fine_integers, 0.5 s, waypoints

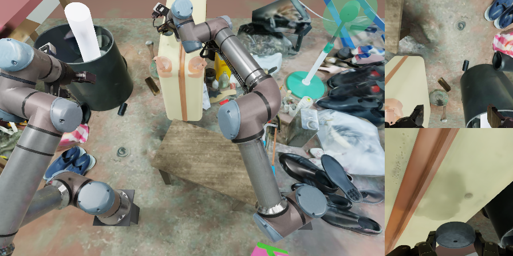R 800 175 626, 59 31 -75, -47 88 0, 55. L 374 452 728, 50 -3 -86, 2 100 -2, 88. Camera -168 24 1349, 49 2 -87, 2 -100 -1
80021,17527,62598,-5871,23524,2210,5533,37440,45169,72770,248,26136,-299,8759

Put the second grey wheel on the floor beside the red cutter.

77561,-2396,67157,-5869,23481,2223,1441,37440,45169,72772,249,26136,-299,8760
